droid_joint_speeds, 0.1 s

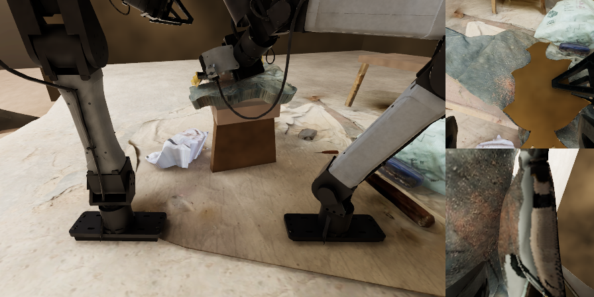R joints 56 63 66 -37 33 -83, 255 -20 314, 84 27 -47, 36 36 86, 47. L joints 3 84 114 -83 55 46, 284 111 427, 38 -80 -46, -89 -44 4, 88. Camera -406 -11 425, 89 3 -46, 3 -100 -1

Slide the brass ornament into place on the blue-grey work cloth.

[-0.03, 0.05, 0.01, 0.02, 0.00, 0.00, 0.53, 0.00, 0.00, 0.00, 0.00, 0.00, 0.00, 0.11]
